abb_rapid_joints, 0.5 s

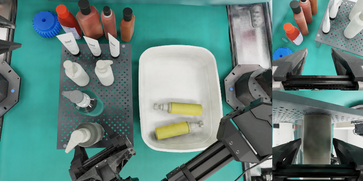R joints 33 45 -38 -60 89 -84, -150 81 190, 75 44 -49, -52 86 -1, 64. L joints 22 -58 47 -1 54 1, 80 261 278, 26 -68 -68, -93 -36 0, 46. Camera -127 -8 691, 18 -5 -98, 0 -100 5
T_ROB_R: MoveAbsJ [33.1,44.8,-38.2,-60.4,89.3,-83.5], vmax, fine, tool0;
T_ROB_R: g_MoveTo 64.3;
T_ROB_L: MoveAbsJ [21.7,-58.2,47.3,-1.1,53.6,0.8], vmax, fine, tool0;
T_ROB_L: g_MoveTo 46.3;

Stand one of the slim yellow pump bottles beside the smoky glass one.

T_ROB_R: MoveAbsJ [36.3,45.3,-42.6,-60.2,94.0,-85.3], vmax, fine, tool0;
T_ROB_R: g_MoveTo 65.4;
T_ROB_L: g_MoveTo 46.5;
